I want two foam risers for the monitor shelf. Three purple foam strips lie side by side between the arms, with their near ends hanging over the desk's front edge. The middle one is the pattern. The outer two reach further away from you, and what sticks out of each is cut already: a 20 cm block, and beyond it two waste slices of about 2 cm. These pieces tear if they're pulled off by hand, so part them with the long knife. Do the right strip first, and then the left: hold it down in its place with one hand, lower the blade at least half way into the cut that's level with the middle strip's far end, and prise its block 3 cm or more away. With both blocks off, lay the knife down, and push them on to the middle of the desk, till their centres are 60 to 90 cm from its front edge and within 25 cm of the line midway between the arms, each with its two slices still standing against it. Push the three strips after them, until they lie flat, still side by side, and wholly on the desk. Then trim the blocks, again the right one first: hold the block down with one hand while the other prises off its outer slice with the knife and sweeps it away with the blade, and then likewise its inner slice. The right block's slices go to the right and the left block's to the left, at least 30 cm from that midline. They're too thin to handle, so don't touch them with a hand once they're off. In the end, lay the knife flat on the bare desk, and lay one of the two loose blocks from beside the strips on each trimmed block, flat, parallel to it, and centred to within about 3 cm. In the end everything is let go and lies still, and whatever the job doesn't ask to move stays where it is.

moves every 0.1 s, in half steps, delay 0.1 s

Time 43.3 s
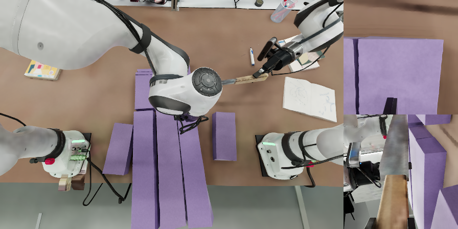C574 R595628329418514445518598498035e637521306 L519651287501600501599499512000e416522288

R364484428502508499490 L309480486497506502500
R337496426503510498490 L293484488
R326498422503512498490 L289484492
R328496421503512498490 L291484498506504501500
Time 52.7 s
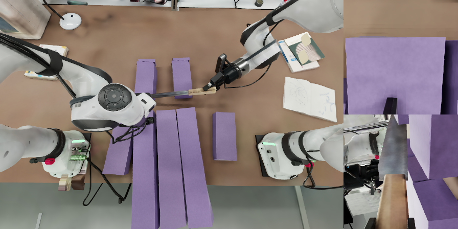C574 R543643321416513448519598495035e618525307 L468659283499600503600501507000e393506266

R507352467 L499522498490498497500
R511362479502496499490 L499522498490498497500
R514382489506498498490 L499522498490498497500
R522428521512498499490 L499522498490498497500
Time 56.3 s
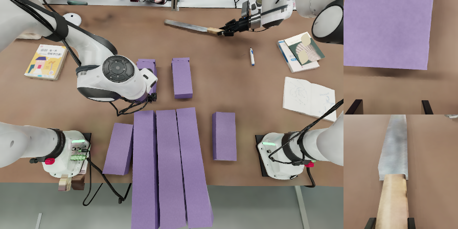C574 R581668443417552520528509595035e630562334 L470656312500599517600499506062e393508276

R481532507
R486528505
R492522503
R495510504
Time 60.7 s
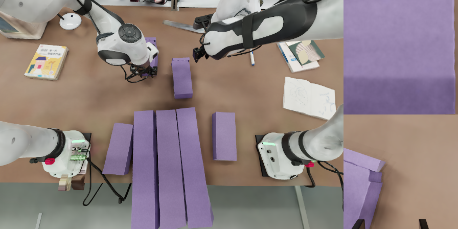C574 R540645362492598516594502535058e600515272 L467671360500598519600500500062e395525310

R437490321499530498500 L500486467
R438490325500530500500 L498460461
R438492328500530500500 L497436457
R449496350499526498500 L491400459
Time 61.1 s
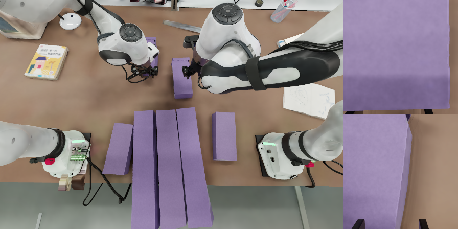C574 R528645336497598518599500516058e603512263 L470670358501599517600499500062e394523308

R459500372497522500500 L480370465
R477518412496514498500 L471372472
R492536443498506497500 L465388474
R502554470 L462426477
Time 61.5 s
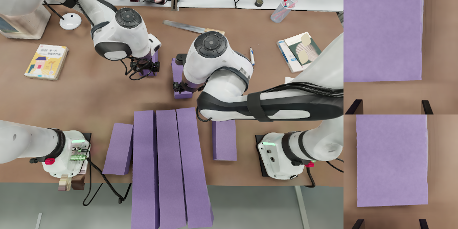C574 R521647320498598518600501506058e602512258 L471655356501599517600499500062e392517301

R505568486 L467460477
R501558494 L471484479
R500542503 L477494480
R498526504 L479494483
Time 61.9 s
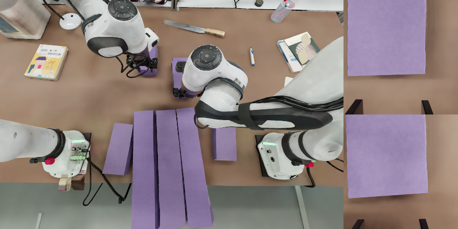C574 R523654318500598518600499503058e599514257 L469651355500598518600500500062e390514295

R496512501 L483492485
R492506499497494502500 L486490488
R492504499497494502500 L489488493
R494504499 L495490496
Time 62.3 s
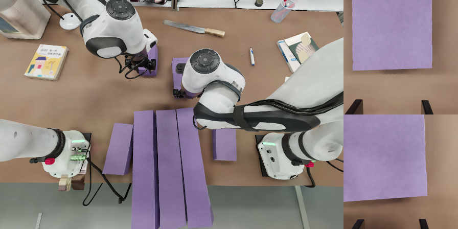C574 R523655318500598518600499504058e597515257 L467651353499599516600501500062e390513294

R494502499 L499492498
R496500498
R496500498 L506502501
L506504501
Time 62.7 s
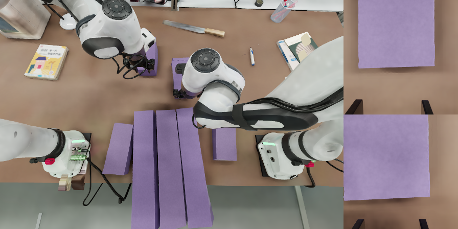C574 R522655318499599517600500506058e597515257 L467649353500598517600500500062e389512291

L506506501
L504506502
L504506502
L504506502
L504506502
L504506502
L504506502
L504504502
L504504502
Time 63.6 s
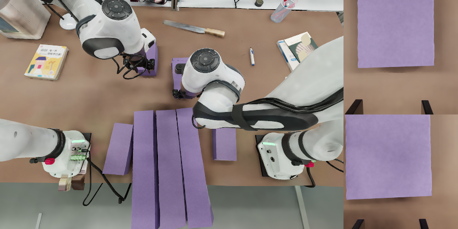C574 R522655318499599517600500506058e597515257 L467649352500599517600500499062e389512291

L504502505
L504500505
L504498505
L502498506
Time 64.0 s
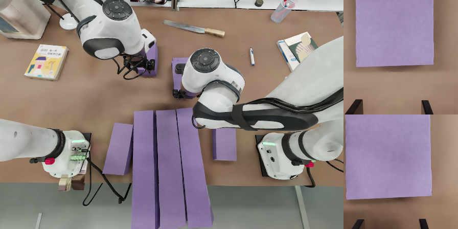C574 R522655318499599517600500506058e597515257 L467650352500599516600500500062e389512292

L501498504
hold
hold
hold
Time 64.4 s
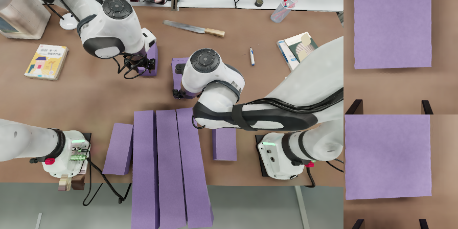C574 R522655318499599517600500506058e596515257 L468650353501599517600499500062e389512292

hold
R498518504 L500500477500500500500
R496538505500502500500 L503498458498500497500
R496566508 L509496410494498495500
R495588509 L512492369491496492500
R495584516 L510486333491496489500
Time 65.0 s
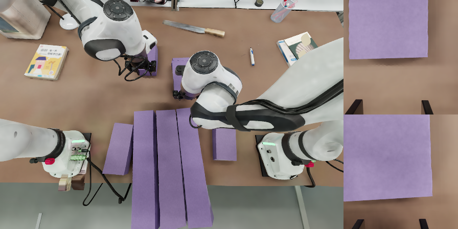C574 R522661318499599516600500504058e592518257 L471651345503599512600496501062e390511289

R494572522 L500478318494494489500
R492542529 L492474317497494490500
R489518534 L488474322501492492500
R482500542501502504500 L493478341505492494500
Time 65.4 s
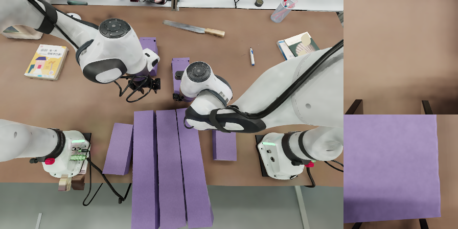C574 R523671321501598517600498504058e585524258 L477650316512599500599488504062e391508277

R475494550501504504500 L503482356508494494500
R471494558500508503500 L522484364510494497500
R469498562498510501500 L539488364509496498500
R469502564498510501500 L557492358507492499500
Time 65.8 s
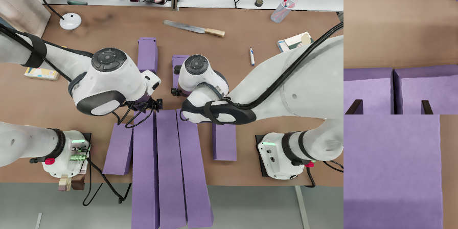C574 R520670329500598518600500500058e582526261 L482648292514599500599486504062e391506263

R469504567498510501500 L567496355507494499500
R470504566499512498500 L566496347506494501500
R471504568499512498500 L564500334
R471502568500512500500 L540506320494496499500
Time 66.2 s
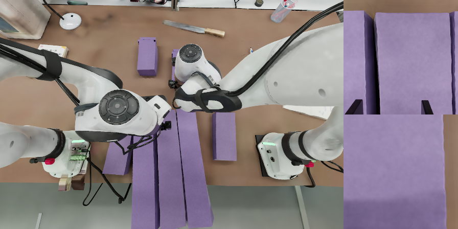C574 R517670338501598518600500495058e579530264 L490646273514599507599486504062e393506262

R471502570498512501500 L518508314493496501500
R474502571498514501500 L488510317495496504500
R475500572498514501500 L468508325
R475500572500514500500 L457506331
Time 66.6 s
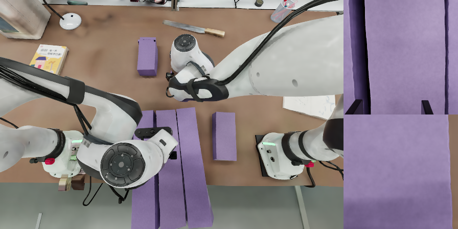C574 R514671350502598517599500489058e575535269 L493647240514599502599486505062e398508265

R475500572500514500500 L453504334504496499500
R479500567500514500500 L451502333504496499500
R482500565500514500500 L451504333504496499500
R488498557500510500500 L451504333
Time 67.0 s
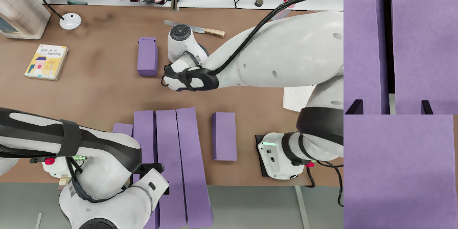C574 R512671359504598517599499484058e573540274 L486647214515599503599485504062e400508260

R494498551500508500500 L455506330
R496496534 L456512329
R496494521 L461516328500494503500
R492486493 L472530337500494503500
